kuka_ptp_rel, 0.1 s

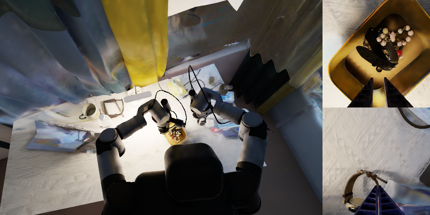R joints -73 -44 74 -76 -70 81 -56, 423 -230 55, 6 -19 -98, 29 -94 20, 4. L joints -66 28 -62 -77 71 75 139, 374 2 49, -8 -24 -97, -95 31 0, 20. Camera 26 57 1308, 36 -2 -93, -9 -100 -1

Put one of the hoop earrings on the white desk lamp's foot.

R: GRIP(0.0)
L: PTP_REL {A1 0.02, A2 0.03, A3 -0.04, A4 -0.13, A5 -0.01, A6 0.00, A7 -0.07}
L: GRIP(19.3)
